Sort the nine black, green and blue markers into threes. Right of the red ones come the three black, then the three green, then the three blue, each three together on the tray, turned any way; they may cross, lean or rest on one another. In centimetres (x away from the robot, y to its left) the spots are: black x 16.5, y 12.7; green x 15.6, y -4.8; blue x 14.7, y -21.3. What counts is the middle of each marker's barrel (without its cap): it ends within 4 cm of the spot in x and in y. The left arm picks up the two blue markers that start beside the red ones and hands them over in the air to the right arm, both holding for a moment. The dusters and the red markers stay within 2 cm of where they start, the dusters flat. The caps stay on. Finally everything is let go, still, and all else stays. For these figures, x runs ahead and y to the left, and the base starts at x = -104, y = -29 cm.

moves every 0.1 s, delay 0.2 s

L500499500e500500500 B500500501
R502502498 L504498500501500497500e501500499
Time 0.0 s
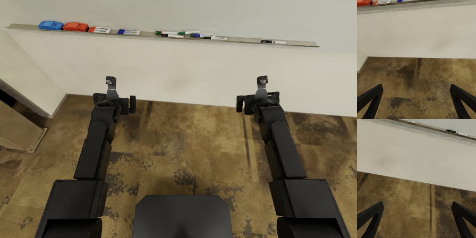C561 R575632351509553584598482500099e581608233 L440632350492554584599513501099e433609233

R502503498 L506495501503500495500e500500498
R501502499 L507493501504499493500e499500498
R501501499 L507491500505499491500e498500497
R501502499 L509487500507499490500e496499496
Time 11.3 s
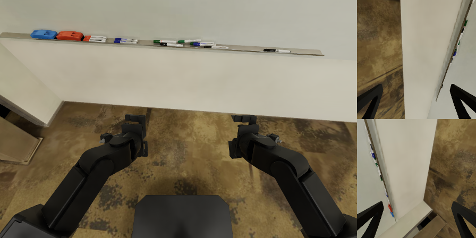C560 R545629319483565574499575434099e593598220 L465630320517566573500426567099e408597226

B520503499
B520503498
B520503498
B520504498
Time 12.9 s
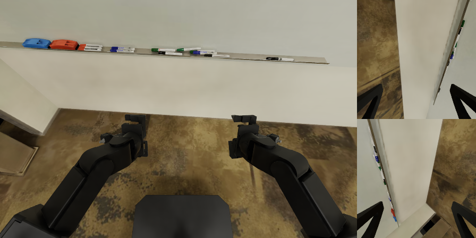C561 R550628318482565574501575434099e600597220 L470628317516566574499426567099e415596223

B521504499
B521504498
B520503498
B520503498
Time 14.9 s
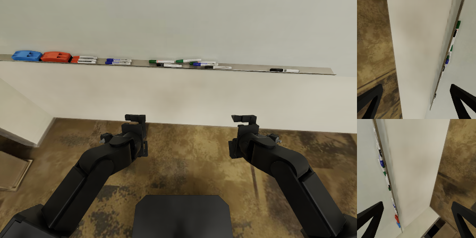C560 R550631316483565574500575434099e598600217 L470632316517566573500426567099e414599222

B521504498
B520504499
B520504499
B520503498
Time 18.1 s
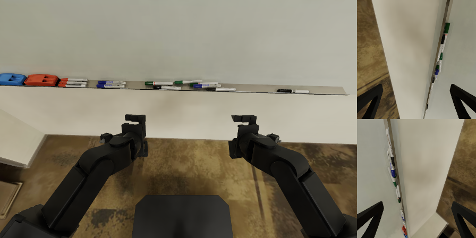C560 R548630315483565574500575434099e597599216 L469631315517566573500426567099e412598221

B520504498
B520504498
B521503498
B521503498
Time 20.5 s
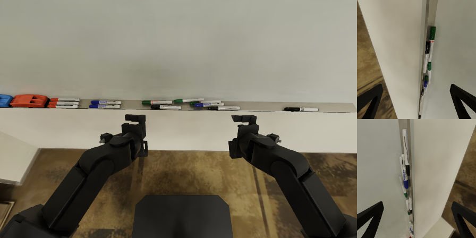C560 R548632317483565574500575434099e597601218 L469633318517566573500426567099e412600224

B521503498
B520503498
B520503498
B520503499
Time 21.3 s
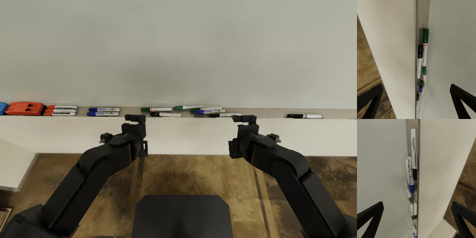C560 R548630317483565574499575434099e596599217 L468631317517566573500426567099e411598224

B521504498
B521504498
B520503498
B515503499
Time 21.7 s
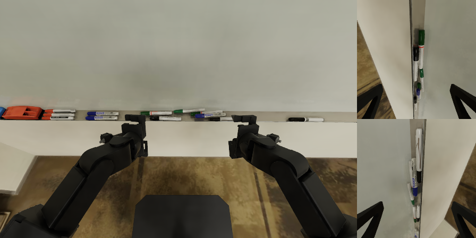C560 R550631314484565574499575434099e598600214 L470631314517566573500426567099e413599220

B510502499
B505502500
hold
hold
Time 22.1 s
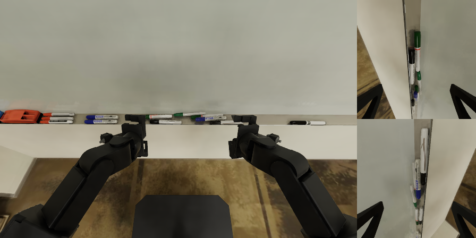C560 R548633317483565574500575434099e597602218 L468633317517566573500426567099e412601223

hold
R493504506496499500460 L500505508497500500460
R487508512491498499460 L501509515493500500460
R477509524488498500460e463517537 L500512528490498500460e531515525
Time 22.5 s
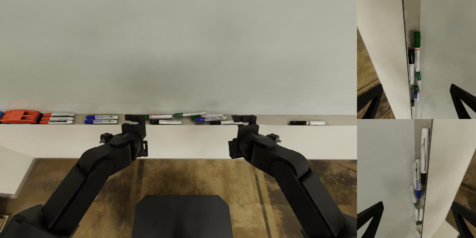C560 R549630315482567572501574432092e597599218 L469630314516567573500426568092e415598221

R470511529485497501464e451519545 L502512536489497499462e536515534
R480508520491500503480 L500508526493497499478
R487509520491500501493 L498510524493498500493
R492516516487499498500e471504532 L499515521490499500500
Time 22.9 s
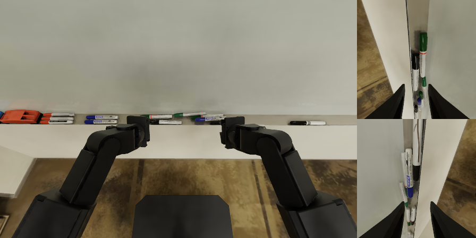C560 R537632323478578559505561421028e585604231 L471635324517576562499437578024e424602230

R484514518488499500500e465505530 L499512524491499499500e526505526
R479504520492500502500 L502506522494499499500e529506521
R486509512492499501500 L505508514493498498500
R493511510492500500500 L502508514494499499500
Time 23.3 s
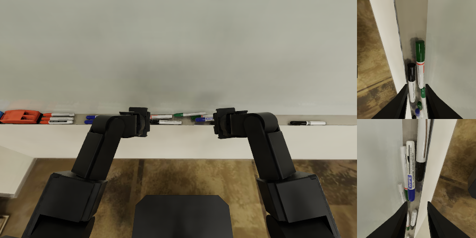C560 R533637327478586546510548413028e576605242 L469639330516583553500446584025e430603239

R493507508494500500500e480500514 L498504514496498500500
R492506508497501501496e481501509 L500505510498499500496e516502508
R490505506498501503500 L504505508e519503504
R494507505 L509504506499499497500
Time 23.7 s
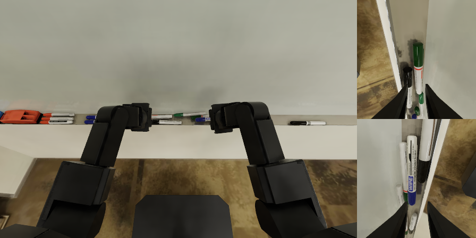C560 R532640330481590540511542410028e571604248 L468642334514586548501451587024e435603244

R495506507 L504504507
R495506507 L500504509
R496505505 L501503508
R495504502 L502502506e508501504
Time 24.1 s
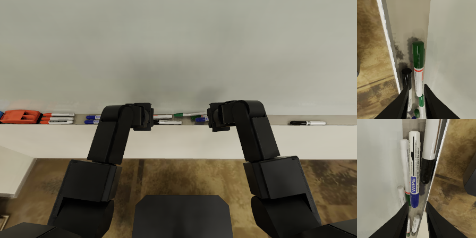C560 R532642332480590539509542410025e570604249 L471644335516587547499452588021e439604245

R496502501 L501500504e508501502
R496501501 L505498503
R496501501 L502498503
R496501501 L501498503
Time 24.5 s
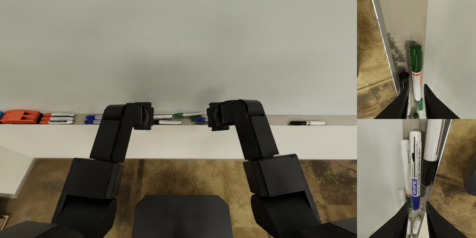C560 R532643333480590539509541409025e570604250 L471645336515587548500452588021e440604246

R496501500 L501498503
R497500500 L501498502
R497499500 L501499502
R498500500
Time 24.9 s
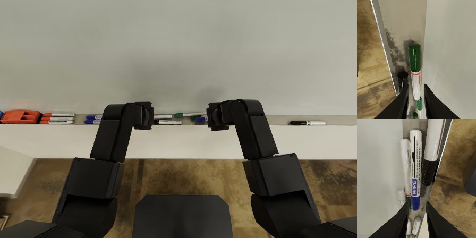C560 R531643333480590538510541409025e570604251 L471645337515586548500452588021e441604246

hold
hold
hold
hold
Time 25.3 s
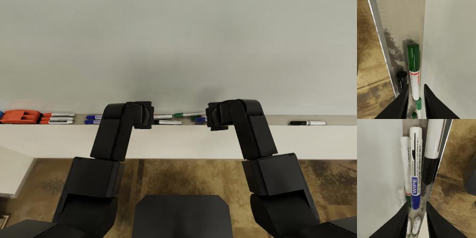C560 R531643333479590538510541409025e569603251 L471645337516586548499452588021e441604247

R500506504500498499500 L501507506
R500512508500497499500 L502514512500498500500
R504515507 L501518509
R511516504 L502517503
R513515501 L500515501
R512513501 L499518499498501502500
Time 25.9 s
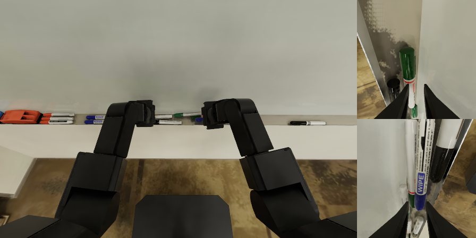C560 R527646336476589538512542410025e570603254 L471648342516585550496450587021e442603249

R511513503 L498514499
R512514504 L498507500
R513511502 L497505498500501502489
R513508500 L498505498500501502489
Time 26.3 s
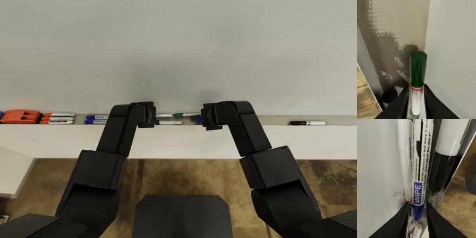C560 R526650337476589538512542410025e570602255 L472652342516586548496452587021e442603250

R513506500500500497485 L498504497499501502494
R514506500499500497485 L498504497499501502495
R514506498499501497489e501501497 L497497496499501502495
R514506498499501497491e500501497 L499491495499501501504
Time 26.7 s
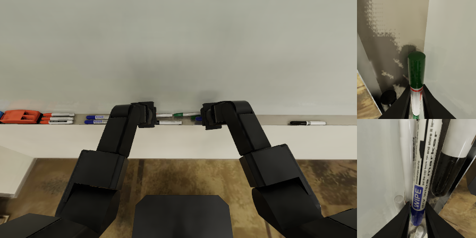C560 R526650338475589539512543410019e570602256 L472652342516586549496451587016e442603250

R512500497499502498491 L499480492501501500500
R512492497499502498491 L496472491503500500500
R513482497501504498490 L483471489505500499500
R512474498504507498490 L471476485505500498500
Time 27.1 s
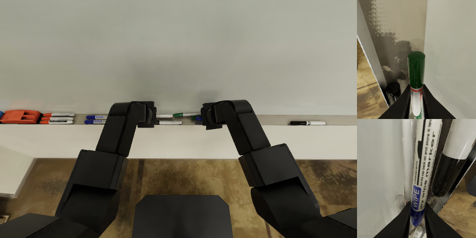C560 R528650337477590536514540409018e570602255 L472647340516587547499452588016e440603249

R518474498506508499490 L457487486504500500500
R521482496506508500490 L455493491504499501500
R529488496505508498490 L465498493503500501500
R528493497504507498490 L474499493
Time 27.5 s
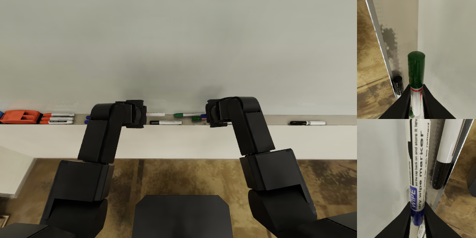C560 R533642337481589543507544411018e568603252 L461641337518584552499448585016e433603244

R525496499503505498490 L478501493e490499488
R526500498502505497490 L480500494502500500500e493500488
R526500498502504497490 L484500494
R521500497501503497490 L489501492
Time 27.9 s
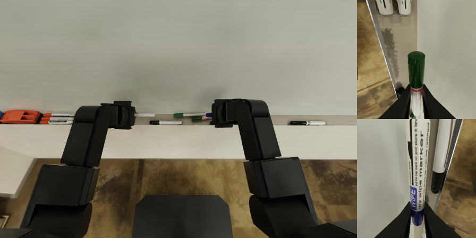C560 R538640337484587546502547412018e569604248 L453640336518582554500445584016e427601241

R517500498501502497490 L490502498
R513499499 L493503501
R513500498 L494505502
R513500498 L493507502
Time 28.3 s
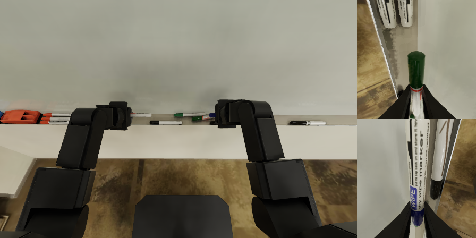C560 R540640337485587547502548412018e570605247 L451640336519582555499445583016e425601240

R513500498 L493505504
R510500498 L494503505
R506500499 L495500505
R503500500 L496498502
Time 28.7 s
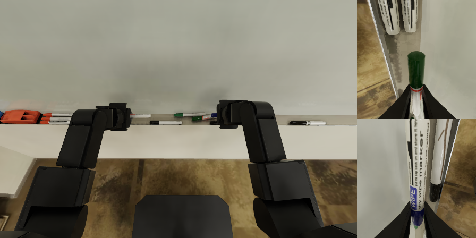C560 R542640336487587548502548412018e571605247 L449643337519582554499445584016e425601240

L496498501
L497497502
L497497501
L497497501
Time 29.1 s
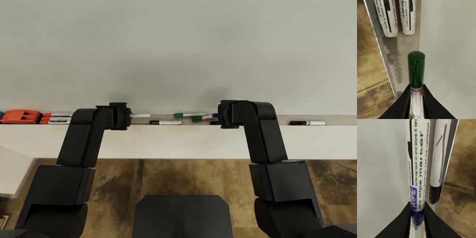C560 R543640336488587548502548413018e571605247 L449644337519582554499446584016e425601241

L497497502
L499498501
hold
hold
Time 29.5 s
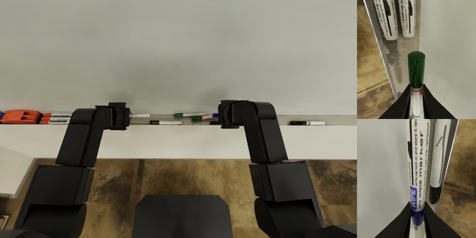C560 R543640336488587548502548413018e571605247 L448643337518582554499445584016e424600241

hold
L499509505500499501500
L498517510500498502500
L499522508
L501522505
L501517502
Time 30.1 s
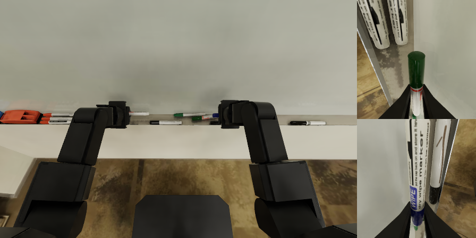C560 R543640336488587548502548413018e571605247 L447645340515581556499444583016e424600242

L502512501
L502510498
L503507499
L503504499499500500514
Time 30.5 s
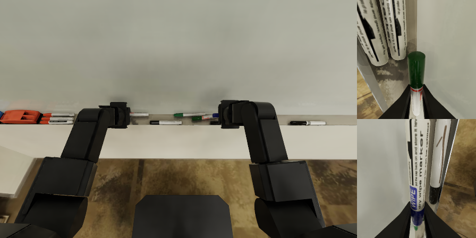C560 R543640336488587548502548413018e571605247 L446650342514582555499444583016e424599244

L503503499499500500508
L504502499
L504501500
L504501500
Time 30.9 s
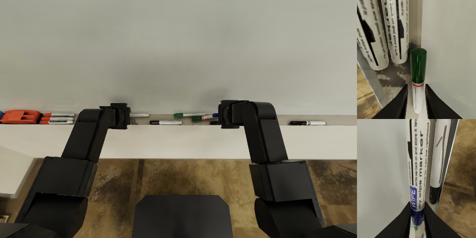C560 R543640336488587548502548413018e571605247 L445651342514583554500445584024e424599245

L504502500
L504496497
L503490494
L504478491
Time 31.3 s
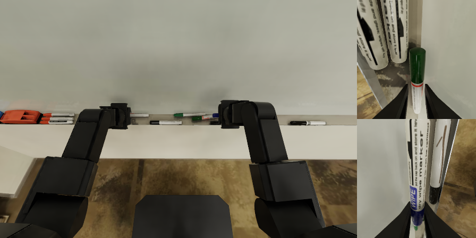C560 R543640336488587548502548413018e571605247 L446651341514583554500446584024e425600244

L505470489
L518476489501499498500
L530485490
L536492490499499497500
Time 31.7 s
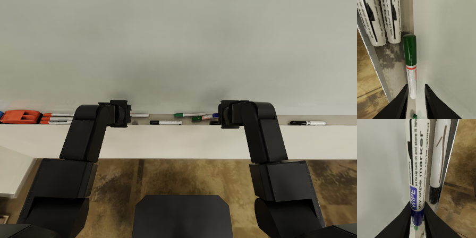C560 R543640336488587548502548413018e571605247 L448643340513583554500446584024e426600244

L535497491
L532501493499498499500
L532504492
L536504492
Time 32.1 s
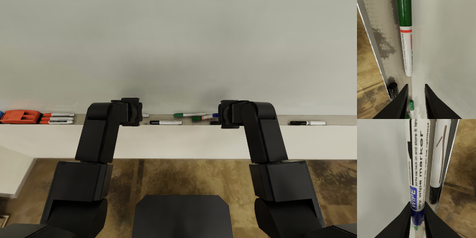C560 R543640336488587548502548413018e571605247 L463639339514583554498446584024e438604244

L534504492498499500500
L536504491
L538505492498500499500
L536505493498499499500e520501499
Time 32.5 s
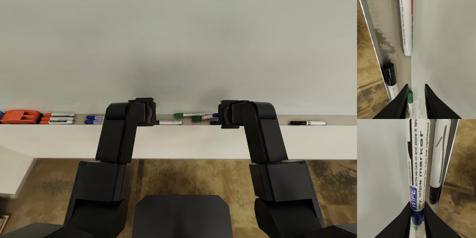C560 R543640336488587548502548413018e571605247 L477638339513583554496446584024e449605245

L535507492497499499500e517500500
L534508493497500500500
L536508494
L537506494
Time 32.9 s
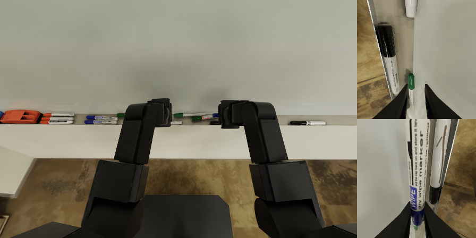C560 R543640336488587548502548413018e571605247 L490639338512584553495447585024e458606246

L522505495
L514506496498499500500
L513506498e502499504
Re498500500 L513504497e496499505
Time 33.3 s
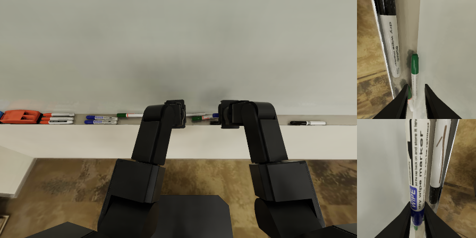C560 R543640336488587548502548413018e571605247 L501640337512584552494448585024e466605246

L509504498
R498499500e498500500 L503503500e496499503
R496499499e498500500 L500504499e492500504
R496499500 L503503499
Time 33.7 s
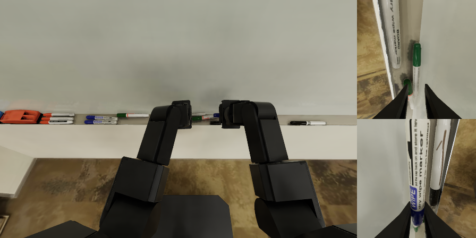C560 R544640336489587548502549413018e571605246 L507641337514585552493449586024e466605247

R497499500 L499504500
R498499500 L501506501
L500507504
L499507505
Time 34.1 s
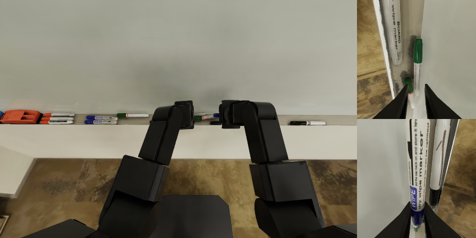C560 R544640336489587548502549413018e571605246 L509641337514584552493449586024e466604248

L499508505
L499508504
L498507503
L497505501
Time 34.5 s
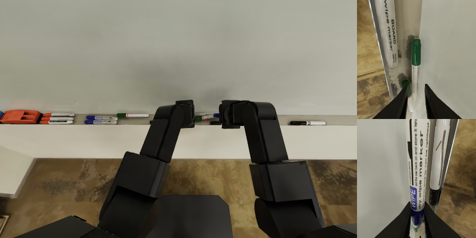C560 R544640336489587548502549413018e571605246 L509643339513584552493449585024e466604250

L496503500
L496502500
L497502500
L498502500
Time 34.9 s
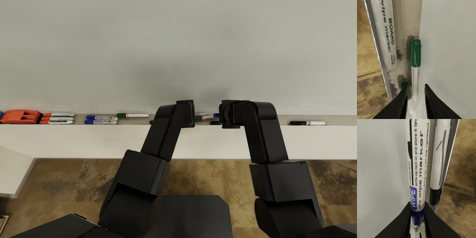C560 R544640336489587548502549413018e571605246 L510644339513585551493449586024e466603252

L499501500
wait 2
L499508503498500500500
L499516507496499500500
L498518506497499500500
L499516502
L498513499
L496511500
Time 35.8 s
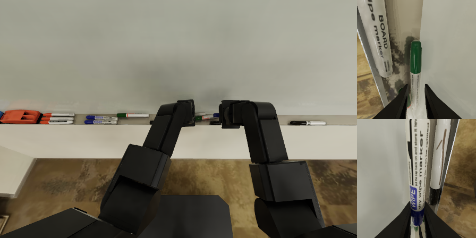C560 R544640336489587548502549413018e571605246 L511649342514586550493451587024e466603255

L496507501
L496506500
L497504500
L497503500
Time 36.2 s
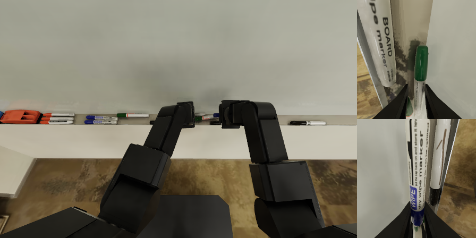C560 R544640336489587548502549413018e571605246 L510651342514586549492452587024e466602255

L497503502499500500486
L497505503499500500486
L496505502500500501493
L496504501500499501495
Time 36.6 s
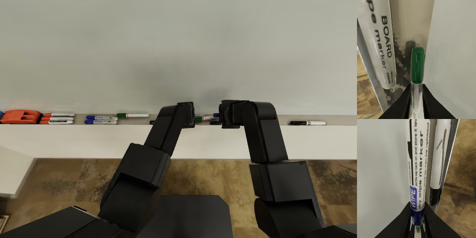C560 R544640336489587548502549413018e571605246 L511652342514586548493452588015e466602255

L496498499500499501495
L496491498499499500495
L495479493499499500504
L494470490
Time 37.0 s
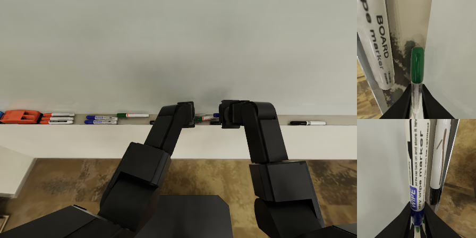C560 R544640336489587548502549413018e571605246 L510652342513587548495453588015e465602255

R491500500 L483472489501499497500
R482499500 L472483485
R477499500 L468488487499499499500
R473500500501500500490 L459494490e486506485
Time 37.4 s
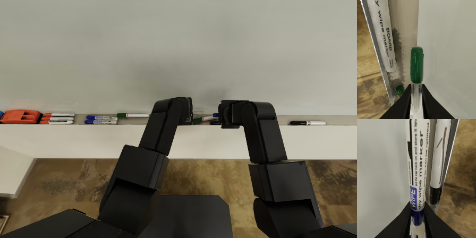C560 R541640336488587548501549413018e569605246 L506641339514587547496453588015e464603253

R470500500502500499490 L460497491499499499500e485505486
R465502497e482501499 L461500490
R464504495500499499490e483501500 L458501490499499500500
R465505496 L457501489498500500500
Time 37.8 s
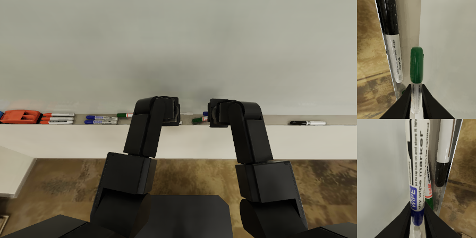C560 R531638337488585551500551414018e561606247 L494639337514588546496454589015e459604250

R466507495500499499490 L458501489
R465507495 L459501490499499501500e478501488
R469508494 L460501489e479501488
R471507496499500498490 L461500489498499500500
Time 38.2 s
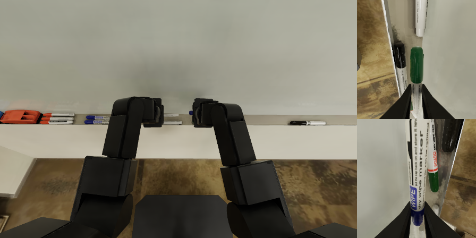C560 R516637336487584553499554416018e553605247 L477638334515589544498456590015e448605247

R482507496e500499504 L473501491e483499492
R482507496e502499504 L472501493
R496509498500498496490e508500505 L483502493e488499493
R505509500499500497490e510500504 L490502493e493500493
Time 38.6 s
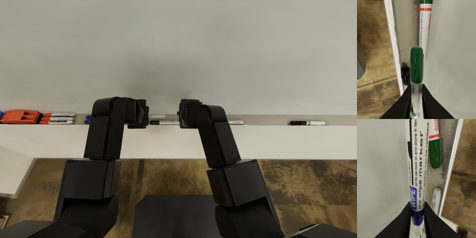C560 R504637335486583553499554416018e548605247 L466638332514589542498457590015e441604246

R506507499e514500505 L494504493e497501494
R500508500500500496490 L484502492498500499500
R500507501500499496490e504499505 L483503492e488499493
R499505500e506499506 L483502495e491499493
